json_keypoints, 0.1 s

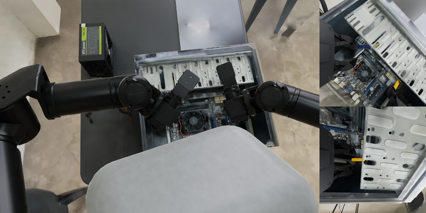R 342 -293 56, 24 -38 -89, 15 -89 42, 31. L 322 -19 91, 21 -9 -97, -67 -74 -8, 37. Camera 148 19 887, 24 -2 -97, -7 -100 0
{"right": {"points": [314.1, -247.0, 163.6, 338.6, -269.9, 45.6, 346.4, -315.5, 67.1]}, "left": {"points": [296.1, -8.2, 207.3, 302.9, -40.0, 88.4, 340.7, 1.8, 92.8]}}

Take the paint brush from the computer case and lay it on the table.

{"right": {"points": [313.6, -246.3, 162.4, 337.7, -268.9, 44.2, 345.7, -314.9, 65.8]}, "left": {"points": [299.1, -8.4, 199.7, 306.4, -37.0, 80.0, 343.7, 4.8, 85.5]}}
